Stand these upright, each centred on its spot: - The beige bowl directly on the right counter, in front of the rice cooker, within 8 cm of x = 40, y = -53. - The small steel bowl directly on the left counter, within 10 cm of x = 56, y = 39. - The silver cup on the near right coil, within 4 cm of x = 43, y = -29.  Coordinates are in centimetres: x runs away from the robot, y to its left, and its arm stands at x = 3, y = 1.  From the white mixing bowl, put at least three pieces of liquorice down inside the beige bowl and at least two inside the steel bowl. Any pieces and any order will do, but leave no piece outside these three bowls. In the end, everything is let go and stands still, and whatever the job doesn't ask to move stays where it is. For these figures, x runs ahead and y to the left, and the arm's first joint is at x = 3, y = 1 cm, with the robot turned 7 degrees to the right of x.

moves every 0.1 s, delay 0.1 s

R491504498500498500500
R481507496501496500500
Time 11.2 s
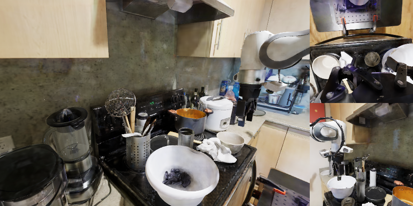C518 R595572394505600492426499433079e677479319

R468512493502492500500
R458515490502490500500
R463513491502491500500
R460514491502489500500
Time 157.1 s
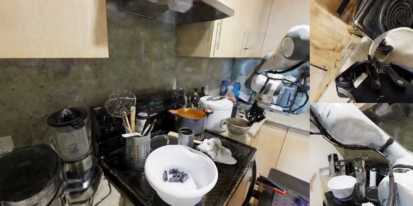C518 R664615487481598502403481512006e639490391

R517542542
R514547538500498502494
R509544531500498503494
R505545525500498503494
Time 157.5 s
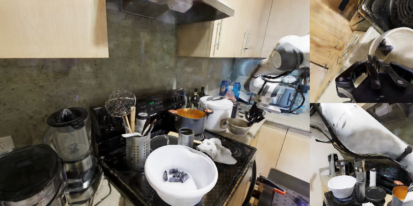C518 R671623497482598502402482512006e640499401

R502542521500498503494
R500539517500498503494
R499537514500498503494
R498534511501498504494
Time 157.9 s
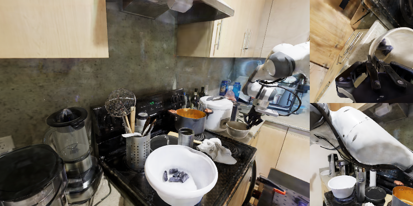C518 R672629501483599501402483512006e641505406

R497532509501499504494
R496528507501499504494
R496527506501499504494
R496527505501499504494
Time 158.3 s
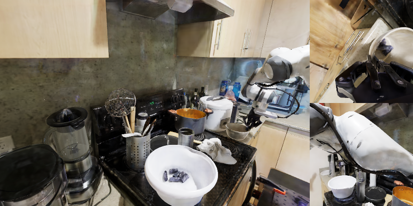C518 R672632502482598501402482512006e641508408

R496526505501499504494
R496526504501499503494
R496526504501499503494
R496525504502499503494
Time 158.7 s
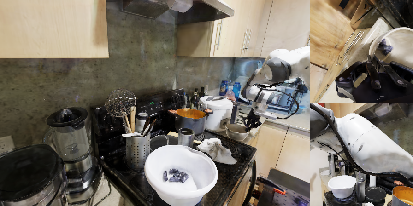C518 R672634502482598500402482512006e641509409

R496523504502499503494
R497521505502499503540
R498520505502499503540
R498520504502499503538
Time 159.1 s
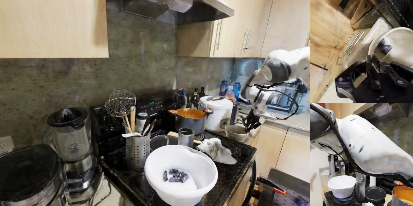C518 R672634503482598501402482511016e641509409

R497523501501499503530
R497525499500499503522
R496525498500499503514
R496525498500499503506
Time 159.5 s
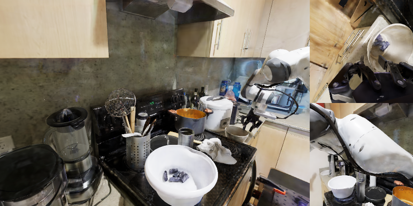C518 R672633504482598502402482511047e641509409

R496525497500499503500
R497526497500499503500
R497526497500499503500
R497526497500499503500
R496526497500499503500
R496526497500499503500
R498524497
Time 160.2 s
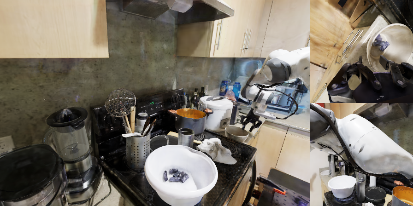C518 R672635503481598502403480511046e642510409

R499521498
R499519499
R500516500
R502511501
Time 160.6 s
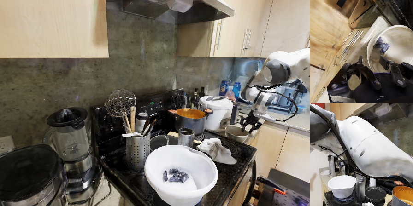C518 R671638502479598501403479511046e642511410

R502506503
R501501503
R500500503
R500500503
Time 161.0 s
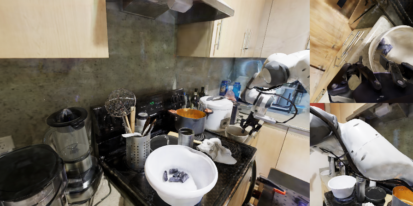C518 R672639503479598502403479510046e642512410

R500500502
R500500502
R501500502
R501500502
R501500502
R500500502
R500500502
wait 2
R502490501
R504479500
R498467494
R492458486500499500500
R477452472499497499500
R463451458497495498500
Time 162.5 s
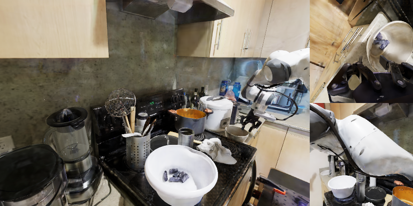C518 R671632505479598505403479509046e641508407

R456457452497495498500
R456463451497495498500
R460469452497496497500
R475478460497497497500
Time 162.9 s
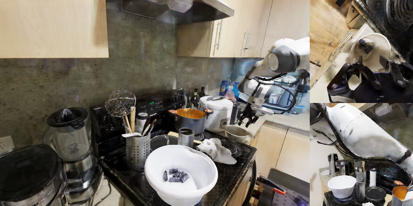C518 R657621497480598503402480502046e638498399

R476481461498497497500
R475482462498497497500
R470480460499496496500
R476483466499497497500
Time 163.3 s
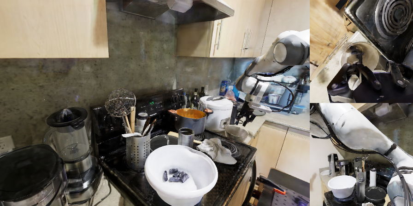C518 R647616490482598502402482497046e636490390

R473482465499497497500
R472483464499496497500
R469482462499495496500
R476485467499497497500
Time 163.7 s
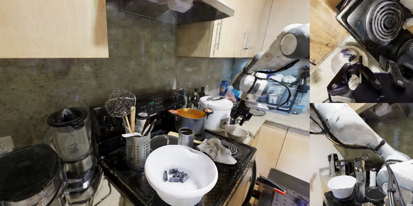C518 R639613484483599501402484492046e635486384

R474485467499496497490
R473485465499496497490
R469484463499495496493
R477487468499496497500
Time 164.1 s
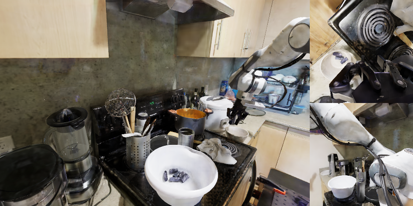C518 R628609478486599500402486486036e636482377

R475486468499496497500
R474486467499495497500
R470485465500495497500
R476488470500496498500
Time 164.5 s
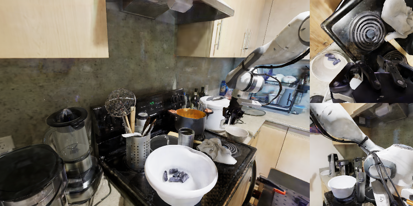C518 R620606473488599500403488481036e637479372

R475487468500496498500
R473487467500495497500
R468485465500494496500
R475488470500496497500
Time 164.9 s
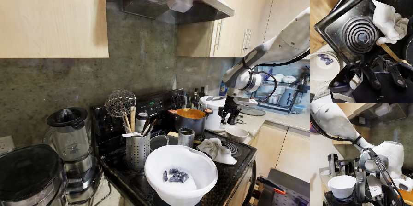C518 R609602466490599500404490474036e639477367

R474487470500496498500
R475487469500495497500
R471485466500494497500
R478488470499496497500
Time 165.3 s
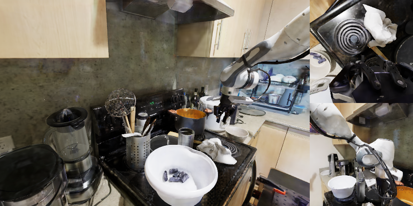C518 R601599462491600500405492469036e640476364

R477488469499496497500
R476487468498495496500
R472486465498494496500
R479489470498496496500
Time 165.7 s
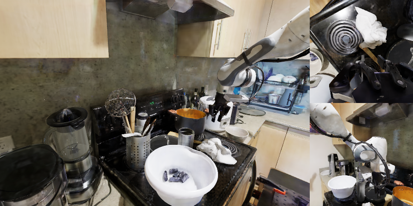C518 R591595456492600500407493464036e641475361

R479489470499496496500
R478489469499496496500
R473488467499495496500
R481490472499496496500
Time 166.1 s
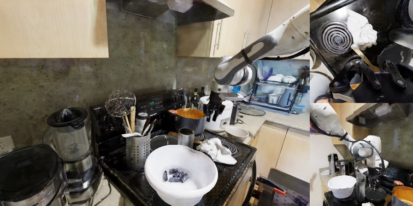C518 R579592449493600501409494458036e641474358

R479491472499496495500
R478491472499496495500
R472490470499496495500
R480492476499497495500
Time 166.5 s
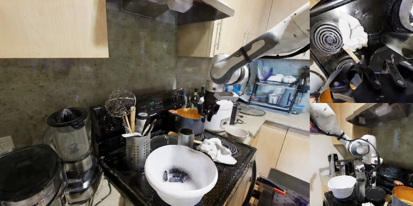C518 R571590443494600500411495454036e641474357

R479493476499497495500
R479495477499497494500
R479496478500498494500
R479498479500498494500
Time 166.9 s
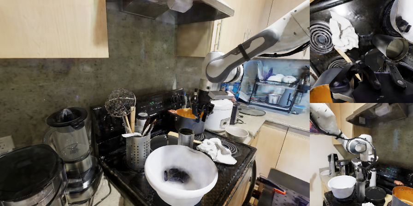C518 R562588437495600500413495451036e639474356

R483500483500498494500
R487501486500499494500
R491502489500500494500
R496502492500500495500
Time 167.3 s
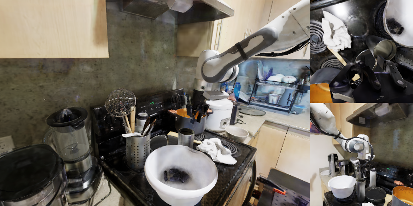C518 R554587432495600500414496449036e637474356

R498502494500500495500
R499502494500500495500
R498502493500501495500
R498502492500501495500
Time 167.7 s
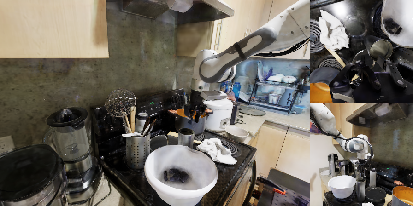C518 R552587431495600500415496448036e636474356

R497502492500500495500
R499502493500500495500
R501502495500501495500
R504502496499501495500
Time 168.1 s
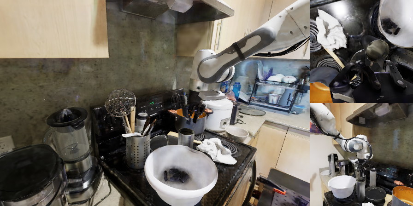C518 R550587430496600500415496447036e635474356

R506502497499501495500
R506502497500501495500
R506502497500501495500
R506502497500501495500
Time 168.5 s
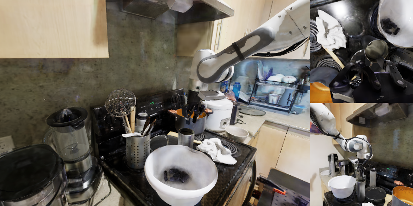C518 R550587430496600500415497447036e635475356

R506502497500501495500
R506502497500501495500
R506502497500501495500
R505502498500501496500
R503501499
R502501500
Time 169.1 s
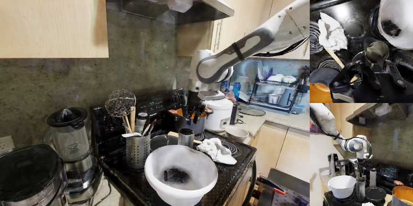C518 R551588429499600500415499448036e634475356

R502500501
R503500501
R503500501
R503500501
R502500501
R502500501
R502500501
R502500501
R502500501
hold
